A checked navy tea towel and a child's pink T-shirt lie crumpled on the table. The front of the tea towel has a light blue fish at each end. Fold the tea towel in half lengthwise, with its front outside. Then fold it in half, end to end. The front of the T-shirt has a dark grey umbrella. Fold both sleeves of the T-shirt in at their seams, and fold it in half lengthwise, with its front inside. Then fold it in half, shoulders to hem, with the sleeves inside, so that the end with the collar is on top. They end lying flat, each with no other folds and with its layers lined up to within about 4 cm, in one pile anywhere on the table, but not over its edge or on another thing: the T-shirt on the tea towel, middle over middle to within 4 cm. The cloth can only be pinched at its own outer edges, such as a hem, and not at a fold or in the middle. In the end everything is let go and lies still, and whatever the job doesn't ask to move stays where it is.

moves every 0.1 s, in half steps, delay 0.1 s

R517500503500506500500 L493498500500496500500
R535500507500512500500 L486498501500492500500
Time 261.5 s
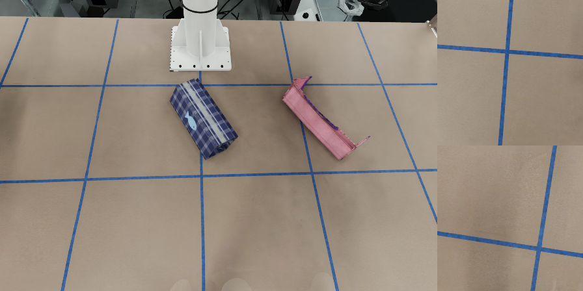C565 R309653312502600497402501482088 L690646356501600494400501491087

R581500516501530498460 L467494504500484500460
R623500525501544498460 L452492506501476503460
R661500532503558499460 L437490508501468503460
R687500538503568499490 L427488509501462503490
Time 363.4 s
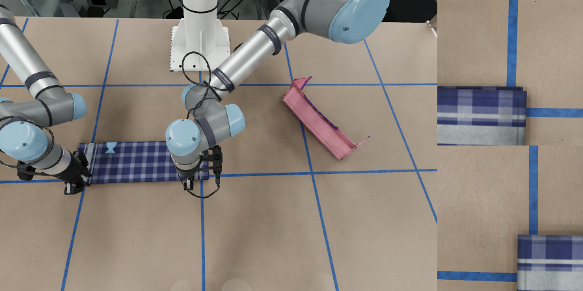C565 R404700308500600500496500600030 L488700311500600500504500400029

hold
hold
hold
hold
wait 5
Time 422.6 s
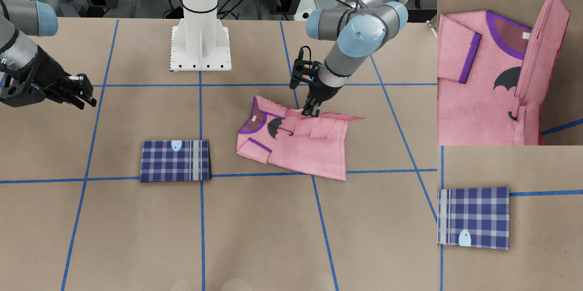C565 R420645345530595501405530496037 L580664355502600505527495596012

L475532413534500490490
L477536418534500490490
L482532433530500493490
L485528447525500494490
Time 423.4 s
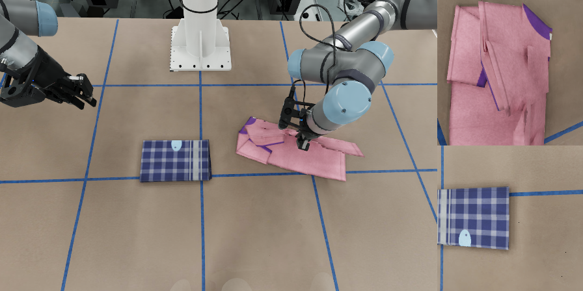C565 R420645345530595501405530496037 L576671339508596526527473592012

hold
hold
hold
hold
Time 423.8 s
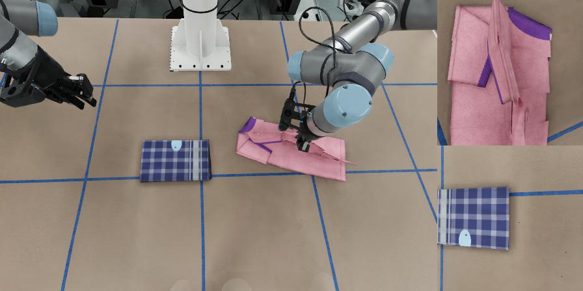C565 R420645345530595501405530496037 L576671339508596527527472592012

hold
hold
hold
hold
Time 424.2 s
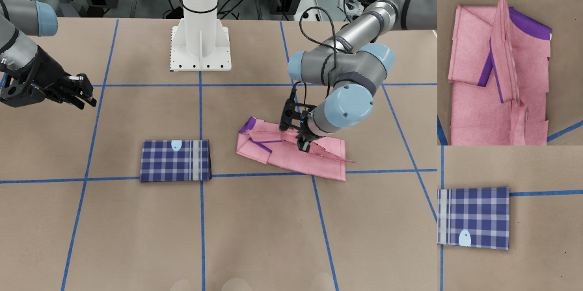C565 R420645345530595501405530496037 L576671339508596527527472592012

hold
hold
hold
hold
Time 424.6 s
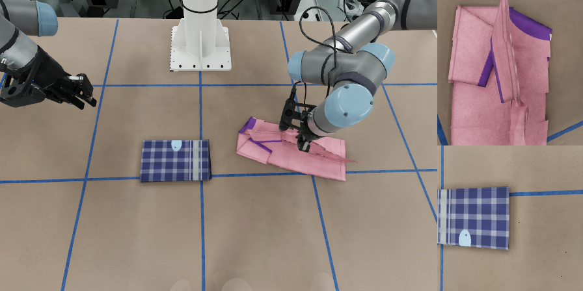C565 R420645345530595501405530496037 L576670339508596527527472592012

hold
L498512496501500498490
L496522491504500498490
L493550477512500496490
L487574464519500495490
L482596449525500494490
L477612437529500494490
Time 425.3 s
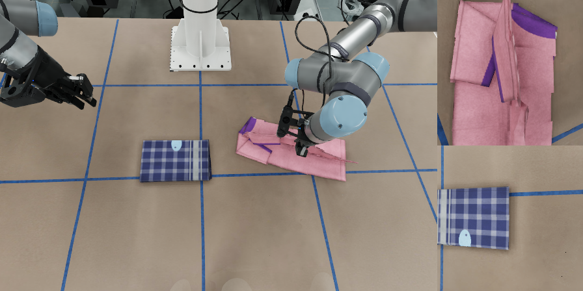C565 R420645345530595501405530496037 L575675336509595531526468591012

L478614433526500495490
L478612433524500496490
L483590447516500496490
L484570460511500497490
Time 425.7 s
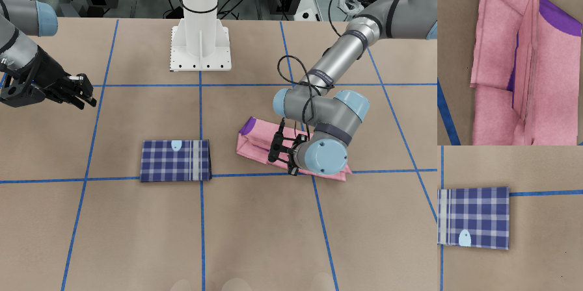C565 R420645345530595501405530496037 L573689328511591541525458587012

L489546475505500499490
L494530487
L496516495
L497510498
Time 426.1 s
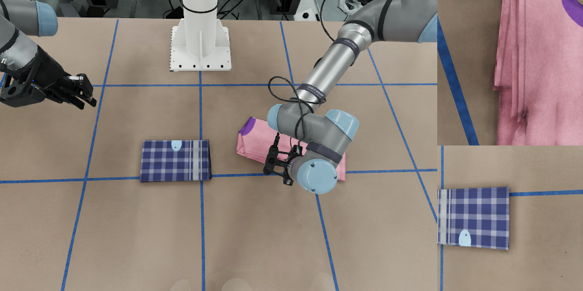C565 R420645345530595501405530496037 L572695324512589543524455586012

L497506501
L497504501
L497504501
L497502501
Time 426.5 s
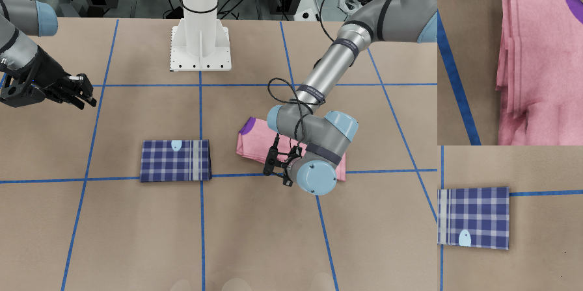C565 R420645345530595501405530496037 L572696324512589544524455586012

L496502502
L496502502
L496502502
hold
hold
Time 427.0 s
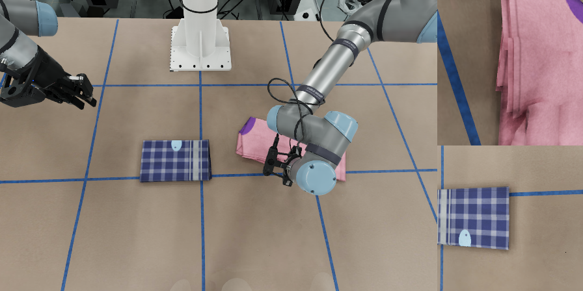C565 R420645345530595501405530496037 L572696324512589544524455586012

hold
hold
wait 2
R516504505 L503500499500500500518
R534508509499500502500 L503500499500500500518
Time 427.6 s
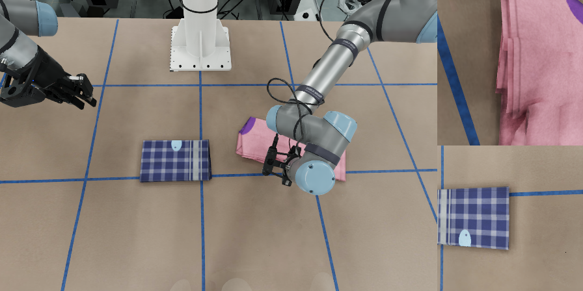C565 R420645345530595501405530496037 L571696324512589544524455586012

R577518519499500506500 L500484493498500499518
R617526526499502509500 L499470486496498500518
R653534536500502512500 L521446485489484496516
R678540542499502513500 L541424483479470492500
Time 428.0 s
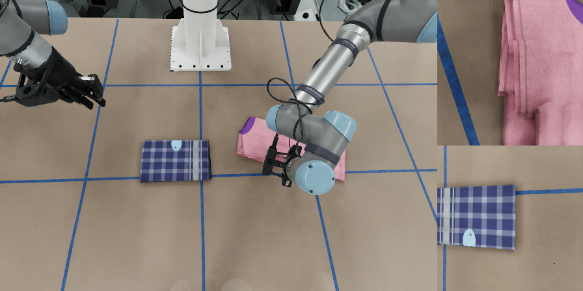C565 R428646347528596501404529496037 L571695324512589543524455586029

R694546547501502514500 L588424504470444484508
R703548547501504514500 L627430525462420477508
R706550549501504514500 L660438545460400474507
R708550551500504516500 L681444560458388472507
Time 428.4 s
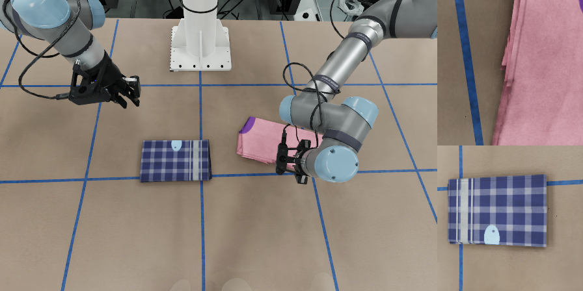C565 R450652352523597501403523497037 L579687324510593536504464593032

R708548551500504516500 L693446567459378475500
R708548551500504516500 L697448572459374480500
R709548552500502516500 L699450573458372484500
R709548552500502516500 L700450574461370488500
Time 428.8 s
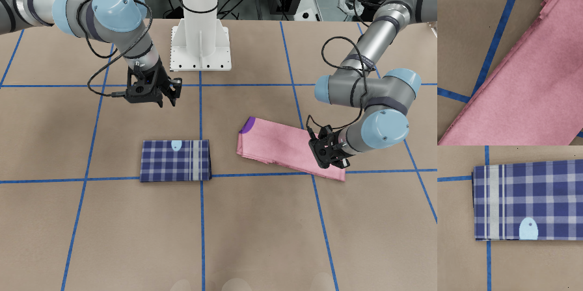C565 R475658357517599500401517499037 L602681331506597523456482588037

R709548552500502516500 L694452573463372492500
R709548552500504516500 L688452571465374495500
R709548552500504516500 L658458560471396499500
R709546552500504516500 L627466549476414502500
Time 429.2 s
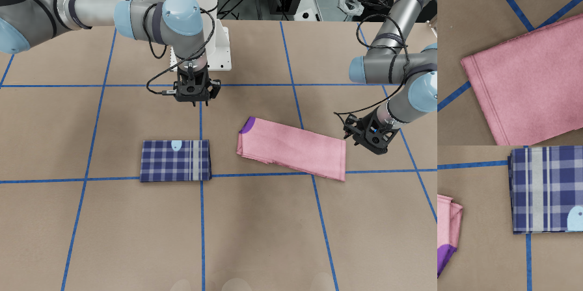C565 R500664363510600500400510500037 L625676340502600509416497555037

R703546550501504514500 L585476533485444502500
R698544547501502514500 L551484519490466501500
R665536541500502512500 L529490510495482501500
R636528533499502509500 L514492504497490501500
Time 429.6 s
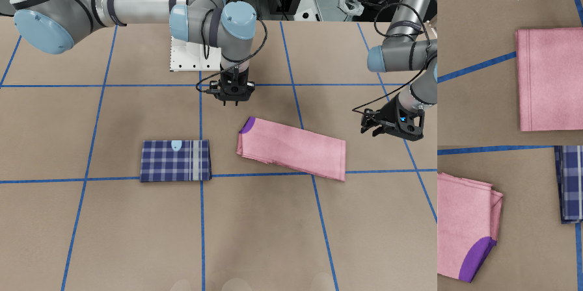C565 R524670368503600500400503502037 L637673345500600501405499530037

R591518524499500506500 L508494502
R556510515 L504496500
R532504510 L503496499
R517502506
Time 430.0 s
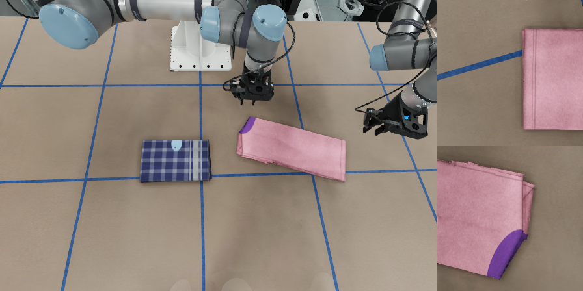C565 R536672371500600499400500502037 L638673345500600501404499527037

R509500505
R505500503
hold
hold
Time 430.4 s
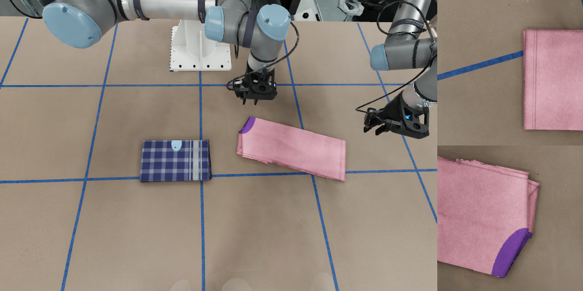C565 R538673372500600499400500502037 L639672345499600500404499526037

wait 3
R496510488500502500500 L494512494
R493522477502504501500 L492524490
R487554448502508501500 L480556479
R480582420502514501500 L473584467498496499500
R475608398502516501500 L465608458
